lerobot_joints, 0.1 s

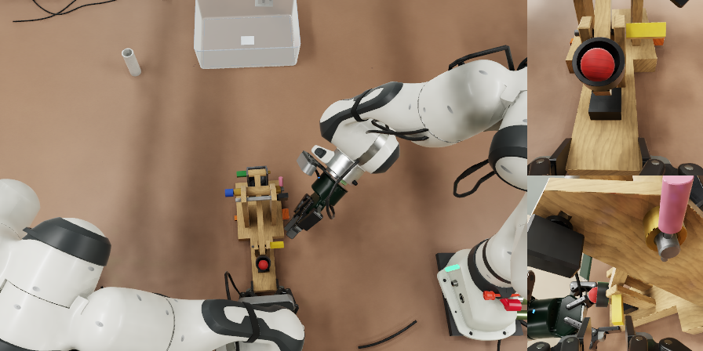R joints 66 14 -13 -146 90 117 -97, 92 -70 119, -61 65 -46, 64 6 -77, 35. L joints -123 43 12 -107 40 114 -144, -21 -5 20, 77 6 -64, 8 -100 0, 61. Camera -239 -15 1154, 42 1 -91, 0 -100 -1
{"right_j1.pos": 66.5, "right_j2.pos": 14.3, "right_j3.pos": -13.1, "right_j4.pos": -145.7, "right_j5.pos": 90.5, "right_j6.pos": 117.0, "right_j7.pos": -97.0, "right_grip.pos": 40, "left_j1.pos": -123.0, "left_j2.pos": 43.0, "left_j3.pos": 11.8, "left_j4.pos": -106.8, "left_j5.pos": 40.4, "left_j6.pos": 114.0, "left_j7.pos": -143.6, "left_grip.pos": 69}

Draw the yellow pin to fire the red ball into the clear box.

{"right_j1.pos": 66.3, "right_j2.pos": 16.3, "right_j3.pos": -13.0, "right_j4.pos": -145.5, "right_j5.pos": 92.6, "right_j6.pos": 116.9, "right_j7.pos": -98.9, "right_grip.pos": 40, "left_j1.pos": -123.0, "left_j2.pos": 43.1, "left_j3.pos": 11.7, "left_j4.pos": -106.8, "left_j5.pos": 40.5, "left_j6.pos": 114.4, "left_j7.pos": -143.6, "left_grip.pos": 23}
